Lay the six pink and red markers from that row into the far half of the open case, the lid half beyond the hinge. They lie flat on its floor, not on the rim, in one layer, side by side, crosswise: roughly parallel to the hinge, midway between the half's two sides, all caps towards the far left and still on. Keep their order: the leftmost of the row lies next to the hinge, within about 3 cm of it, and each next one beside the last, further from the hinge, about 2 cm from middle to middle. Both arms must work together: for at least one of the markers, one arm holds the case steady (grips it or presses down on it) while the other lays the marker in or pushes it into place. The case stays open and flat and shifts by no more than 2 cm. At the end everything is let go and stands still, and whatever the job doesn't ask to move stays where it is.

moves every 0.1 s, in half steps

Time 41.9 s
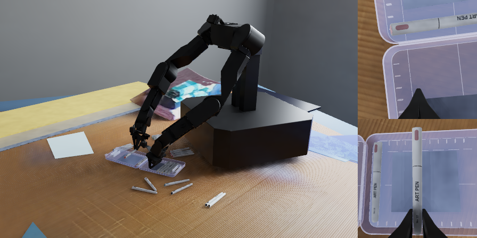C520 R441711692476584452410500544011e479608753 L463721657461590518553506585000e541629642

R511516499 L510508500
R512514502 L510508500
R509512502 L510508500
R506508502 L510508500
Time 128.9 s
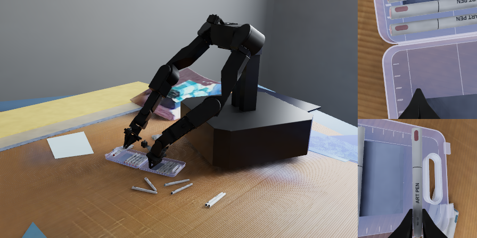C520 R424712702449579466416463540011e482610745 L463721658461590518553506584000e542629642

L514512496
L512512494
L514512496
L514512496
L514512496
R516506490 L514512496
R529512480 L514512496
R544520471 L514512496
R553524463497494495490 L512510497
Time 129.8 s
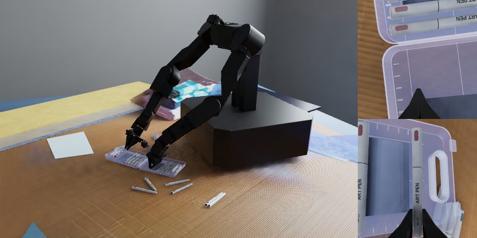C520 R427714700448579467417462541011e484612744 L463721658461590518553506584000e542629642

R541516471497496495490 L512512497
R528510481 L512512497
R520506485 L514512496
R526510483 L513512493
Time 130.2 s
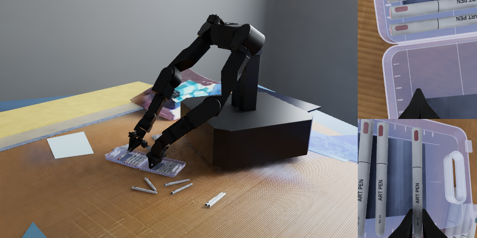C520 R431716698448579466417463541011e486613743 L463721658461590518553506584000e542629642

R529510480 L514512496
R528508481 L514512496
R523506480 L512512497
R519504482 L512512497
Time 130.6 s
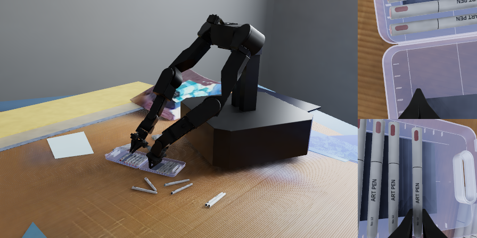C520 R434718697449579466416463541011e487614743 L463721658461590518553506584000e542629642

R514504488 L514512496
R504502498500500500490 L515512494
L514512496
L512512497
L512512497
L514512496
L513512493
L514512496
L514512496
L514512496
L514512496
L514512496
L512512497
L512510497
L514512496
R500500500500500500514 L512512497
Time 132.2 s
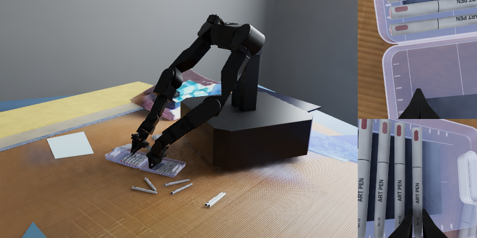C520 R435718696449579466416463541011e487615742 L463721658461590519553506584000e542629642

R500500500500500500507 L512510497
R500500500500500500505 L514512496
L512512497
L512512497
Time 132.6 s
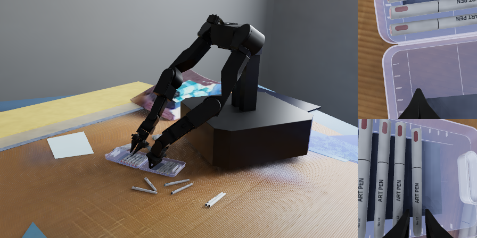C520 R435718696449579466416463541018e487615742 L463721658461590519553506584000e542629642

L514512496
R497494490493498502500 L514512496
R495488481488496506500 L514512496
R494478469480494509500 L514512496
R493472461473490512500 L514512496
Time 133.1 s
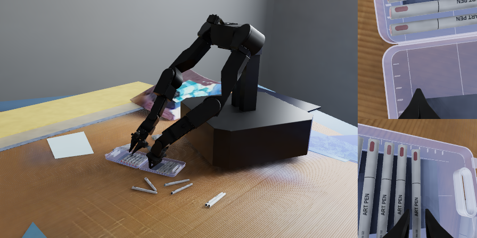C520 R433715691446571454417462540018e487614742 L463721658461590519553506584000e542629642

R477462484485496506500 L509508495
R457456512499506502500 L505504494
R461458507 L504504495
R467456509498504496540 L502502494
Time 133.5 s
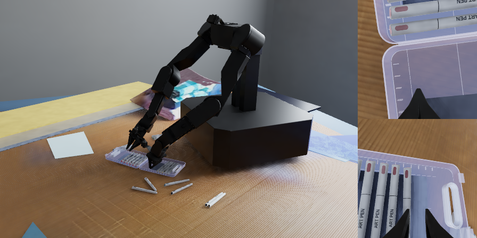C520 R430709690446569452417463541025e483611746 L463721658461590519553506584000e542629642

R498462503498504486540 L498498493
R521450496493502479528 L492494491
R525438494493504477509 L486488492
R540442485493500477500 L482480488
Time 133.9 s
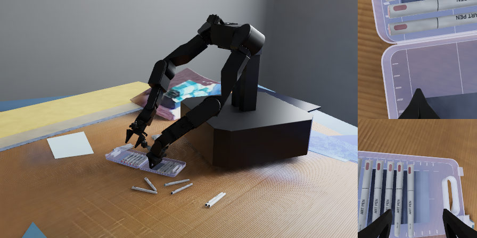C520 R435702691455576454413474542059e476604755 L464721657464591518554505584000e542629642

R554448471490496477500 L476470486
R565456467490494477500 L467462490
R546482488496498486500 L460440489501498508500
R521504512503504492500 L452418480501498511500
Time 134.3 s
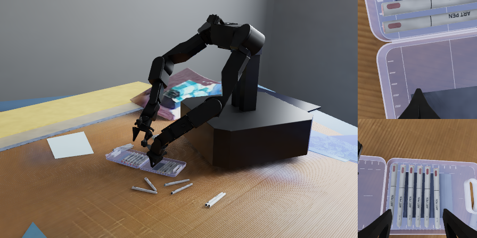C520 R446697686466580451409486540059e473600759 L466718658469593518555502584000e544630641

R502510520505506497500 L451402469500498516540
R500504513 L456402465499498514540
R498502509 L461420475499498514540
R498502509 L467432477500498513530
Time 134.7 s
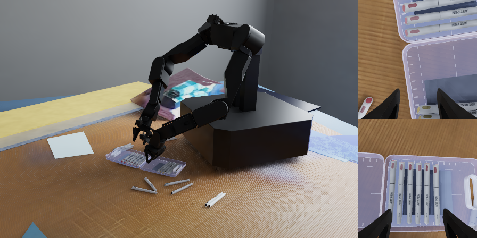C520 R446697687465581452410486541059e473601759 L464708654467593517555504584048e550631637

R497502510 L473436479503498510516
R498500509 L474440472501496511506
R495500509 L474444472498496512500
R498500506 L475452480500498510500
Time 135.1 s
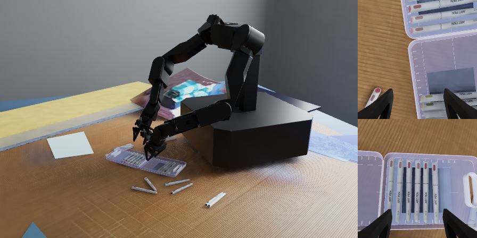C520 R446698688465581453410486541059e473601760 L465703651466593518554504584059e553632635

L473456486503498510500
L472456480501498508500
L476456476500498510500
L476456476500498510500
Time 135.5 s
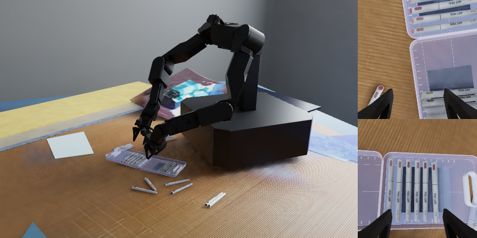C520 R446698688466581453410486542059e473601760 L466700650466592518555503584059e555632634

L479458478498498509500
L474462484500496510500
L472464488501496508500
L473468489501498508500
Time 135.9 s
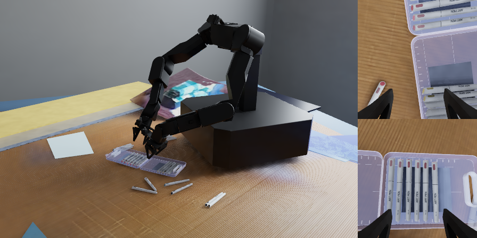C520 R446698688466581453410486542059e473601760 L467699649467593518554504584059e556632634

L470468489501498508500
L470468486501498508500
L470468486500498510500
L477474490499498507500
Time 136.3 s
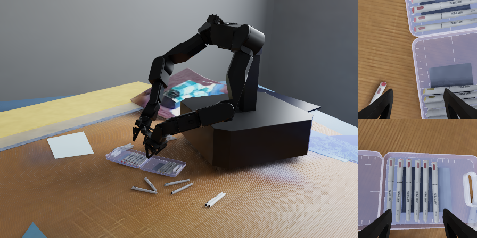C520 R446698688466581453410486542059e473601760 L466698649465592518554504584059e556632633

L481478492
L485486496
L494494498
hold
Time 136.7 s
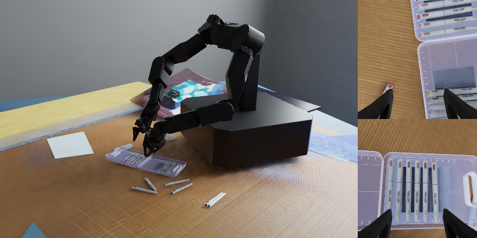C520 R446698688466581453410486542059e473601760 L464696648463591518554505584059e555631633

hold
hold
hold
hold
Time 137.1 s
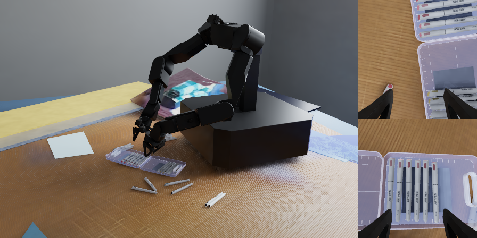C520 R446698688466581453410486542059e473601760 L464696648463591518554505584059e555631633

hold
hold
hold
hold
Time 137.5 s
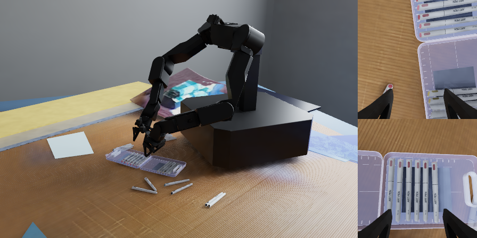C520 R446698688466581453410486542059e473601760 L464696648463591518554505584059e555631633

hold
hold
hold
hold
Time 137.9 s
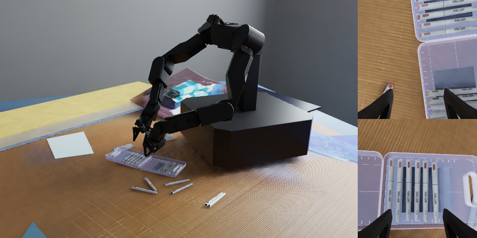C520 R446698688466581453410486542059e473601760 L464696648463591518554505584059e555631633

done
